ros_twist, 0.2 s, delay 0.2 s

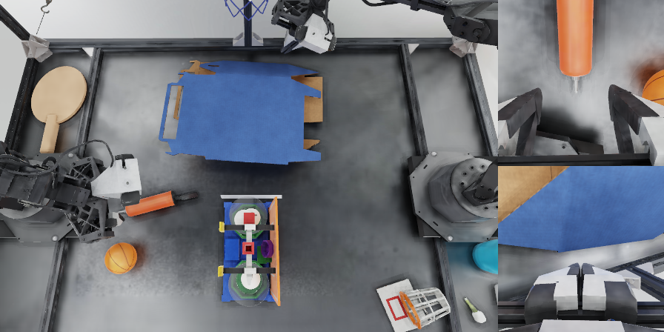R 381 -88 49, -8 40 -91, 11 91 39, 0. L -30 282 75, 3 -9 -100, -96 -28 0, 54. Camera -127 0 688, 29 1 -96, 0 -100 -1

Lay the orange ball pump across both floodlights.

right_twist: {linear: {x: 0.000, y: 0.000, z: 0.000}, angular: {x: 0.00, y: 0.00, z: 0.00}}
right_gripper: {position: 0.000}
left_twist: {linear: {x: -0.001, y: -0.013, z: -0.121}, angular: {x: 0.00, y: 0.00, z: 0.00}}
left_gripper: {position: 0.055}
